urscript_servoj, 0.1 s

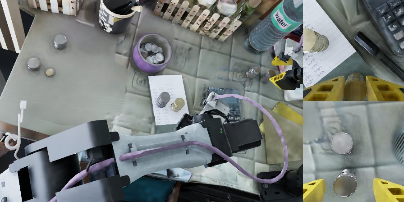R joints -14 99 59 -46 -27 -81, 310 -400 54, 17 43 -89, 93 -37 -1, 53. L joints -80 135 111 -46 -19 -42, 147 -113 51, 38 -25 -89, -56 -83 -1, 24. Camera 4 192 722, 30 -29 -91, -9 -96 27
servoj([-0.2393, 1.7217, 1.0284, -0.8089, -0.4716, -1.4126]) # right
rq_move(111) # right
servoj([-1.3933, 2.3513, 1.9295, -0.8077, -0.3362, -0.7350]) # left
rq_move(190) # left

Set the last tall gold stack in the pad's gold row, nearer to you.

servoj([-0.2263, 1.7506, 0.9707, -0.7137, -0.4710, -1.4044]) # right
rq_move(108) # right
servoj([-1.3936, 2.3656, 1.8949, -0.7728, -0.3357, -0.7361]) # left
rq_move(255) # left
